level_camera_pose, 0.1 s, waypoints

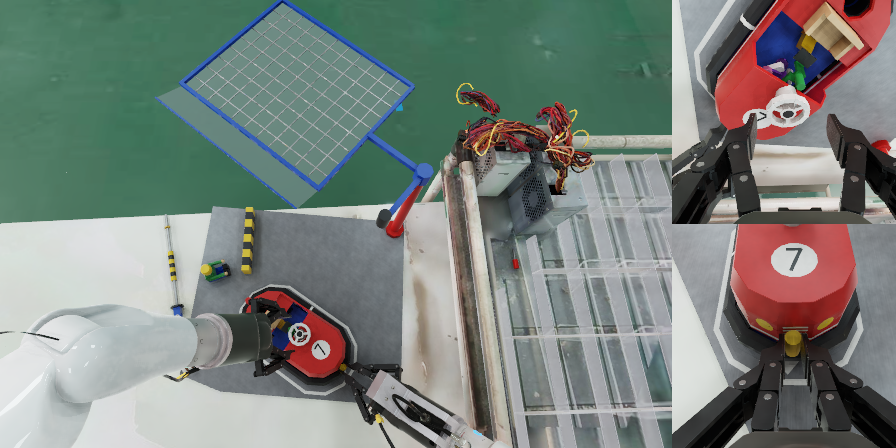R 53 867 7, -66 61 44, 56 1 83, 13. L -60 776 68, 36 93 12, -13 -7 99, 57. Camera 918, 4 94 34, 100 -4 0
R513717252434561544556501583013 L485694267536593512487493599057

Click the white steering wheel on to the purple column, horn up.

R513717252434561544557501582000 L486694267536592512487493599058
